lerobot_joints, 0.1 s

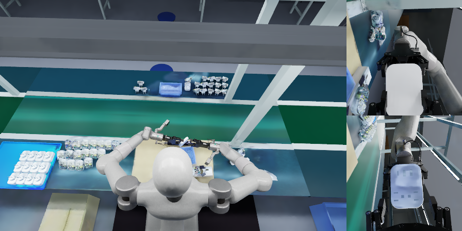R joints 46 58 -83 -76 -62 -46 -62, 389 -121 204, 12 99 10, -2 -10 99, 70. L joints -53 35 75 -74 -126 59 -24, 387 -47 211, -17 -98 -11, -2 -11 99, 53. Camera -134 7 1383, 54 1 -84, 3 -100 1
{"right_j1.pos": 46.2, "right_j2.pos": 58.3, "right_j3.pos": -83.0, "right_j4.pos": -76.0, "right_j5.pos": -62.3, "right_j6.pos": -45.9, "right_j7.pos": -61.7, "right_grip.pos": 99, "left_j1.pos": -53.1, "left_j2.pos": 35.0, "left_j3.pos": 75.0, "left_j4.pos": -74.2, "left_j5.pos": -126.4, "left_j6.pos": 58.6, "left_j7.pos": -24.2, "left_grip.pos": 75}

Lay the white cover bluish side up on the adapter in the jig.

{"right_j1.pos": 46.4, "right_j2.pos": 57.0, "right_j3.pos": -82.8, "right_j4.pos": -76.3, "right_j5.pos": -61.1, "right_j6.pos": -45.3, "right_j7.pos": -60.0, "right_grip.pos": 100, "left_j1.pos": -53.1, "left_j2.pos": 35.0, "left_j3.pos": 75.0, "left_j4.pos": -74.1, "left_j5.pos": -126.4, "left_j6.pos": 58.6, "left_j7.pos": -24.2, "left_grip.pos": 67}
